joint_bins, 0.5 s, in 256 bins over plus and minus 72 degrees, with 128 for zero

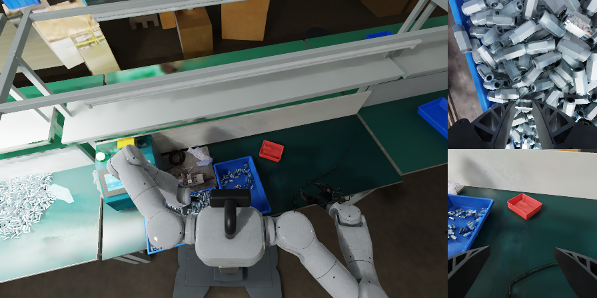R joints 5 50 -30 -121 51 8 34, 262 -407 221, 76 33 -56, 39 -92 -1, 80. L joints 162 53 -101 -128 -66 29 23, 244 233 42, 20 1 -98, -98 -5 -20, 27. Camera -166 8 1314, 52 2 -85, 1 -100 -1

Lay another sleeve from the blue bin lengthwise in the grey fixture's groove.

128 128 128 128 128 128 128 255 114 128 131 123 127 129 116 0
